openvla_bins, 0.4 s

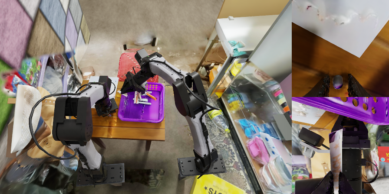R -113 -26 845, -78 57 26, 42 78 -47, 8. L -193 92 926, 2 51 86, 91 -37 20, 23. Camera 855, -1 -50 -87

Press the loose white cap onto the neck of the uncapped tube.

128 128 128 128 128 128 4 128 128 129 127 128 128 37
